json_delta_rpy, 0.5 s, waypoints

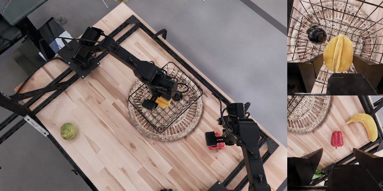R 176 -279 146, 0 0 -100, 79 -62 0, 79. L 131 42 78, 7 -29 -96, -97 -24 0, 69. Camera -141 -138 1179, 20 21 -96, 72 -70 -1

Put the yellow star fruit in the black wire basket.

{"right": {"position": {"x": 0.0, "y": 0.0, "z": 0.1}}, "left": {"position": {"x": 0.0, "y": -0.4, "z": -17.8}, "rotation": {"roll": -0.1, "pitch": -0.1, "yaw": -0.4}, "grip": 0.35}}
